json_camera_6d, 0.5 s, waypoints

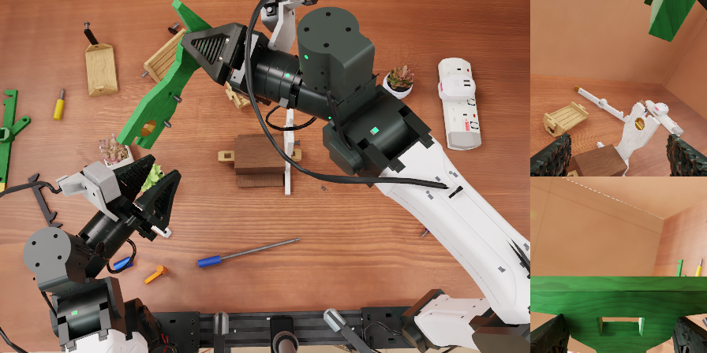R -76 -154 547, -87 -37 32, 33 4 94, 60. L -155 -8 660, 60 -76 24, 74 42 -53, 55. Camera 880, -1 -30 -95
{"right": {"position": [-0.076, -0.154, 0.547], "rotation": [0.366, -0.926, -0.090, 0.333, 0.040, 0.942], "gripper": 0.060}, "left": {"position": [-0.155, -0.008, 0.660], "rotation": [-0.300, -0.500, -0.813, 0.738, 0.418, -0.530], "gripper": 0.055}}

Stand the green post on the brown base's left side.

{"right": {"position": [-0.115, -0.180, 0.643], "rotation": [0.433, -0.898, 0.082, 0.222, 0.194, 0.956], "gripper": 0.018}, "left": {"position": [-0.160, -0.028, 0.668], "rotation": [-0.602, -0.422, -0.677, 0.685, 0.162, -0.710], "gripper": 0.055}}
